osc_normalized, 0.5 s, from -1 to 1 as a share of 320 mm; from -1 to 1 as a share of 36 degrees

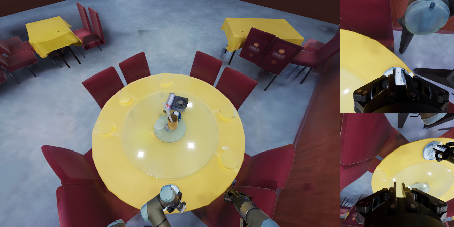R 369 -303 407, 46 1 -89, -1 100 0, 19. L 288 -27 137, -16 -22 -96, -81 58 0, 24. Camera 312 24 1224, 55 3 -83, 5 -100 0

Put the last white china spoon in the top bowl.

[0.000, 0.000, 0.000, 0.000, 0.000, 0.000, 0.55, 0.000, 0.001, 0.000, -0.003, -0.008, -0.001, 1.00]
